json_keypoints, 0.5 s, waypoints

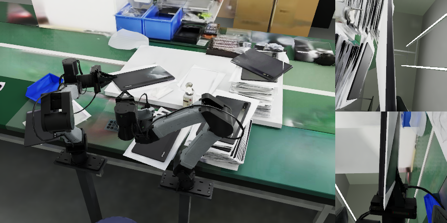R 119 44 274, 93 37 -1, -1 -1 -100, 67. L 262 157 263, 49 -87 -2, 15 6 99, 6. Camera -739 -362 1007, 74 21 -64, 27 -96 0
{"right": {"points": [7.3, -0.2, 275.5, 118.9, 44.9, 317.9, 118.4, 44.0, 230.9]}, "left": {"points": [203.5, 262.2, 265.8, 264.1, 158.2, 276.0, 260.2, 156.7, 250.6]}}

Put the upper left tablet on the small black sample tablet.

{"right": {"points": [7.2, -0.1, 275.7, 118.9, 45.0, 318.6, 118.4, 44.0, 230.5]}, "left": {"points": [203.4, 262.0, 264.6, 263.6, 157.9, 271.7, 260.3, 156.6, 252.0]}}
